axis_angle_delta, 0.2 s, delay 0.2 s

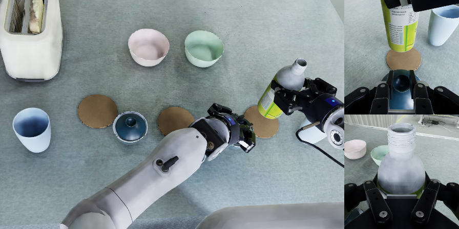R 493 -234 162, 88 29 -38, 32 -95 0, 67. L 415 -134 96, 45 -68 -58, -83 -55 0, 26. Camera -2 208 861, 49 -19 -85, -11 -98 15

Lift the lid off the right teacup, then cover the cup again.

right position: 0.0 0.0 0.0; gripper: 2.6
left position: -0.9 6.3 5.8; rotation: -0.53 -0.06 0.84 0.2; gripper: 0.0
